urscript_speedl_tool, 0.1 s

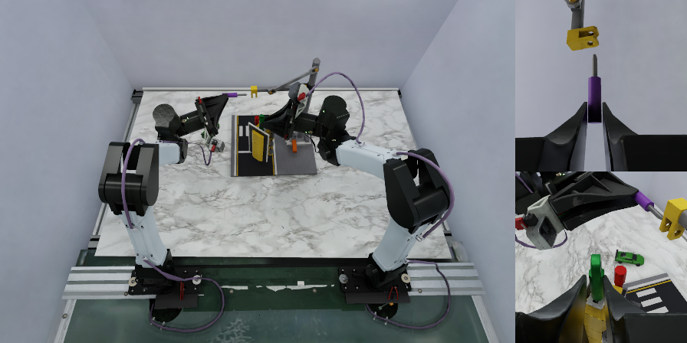R 21 611 513, -96 -4 27, 27 0 96, 14. L -96 595 589, 93 -10 35, 1 97 25, 13. Camera 840, 0 87 49, 100 0 0

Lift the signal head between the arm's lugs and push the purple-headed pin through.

speedl(in_tool([0.010, 0.026, 0.004, -0.33, 0.02, -0.02]), a=5) # right
rq_move(255) # right
speedl(in_tool([0.017, 0.026, -0.079, -0.02, 0.02, -0.10]), a=5) # left
rq_move(255) # left
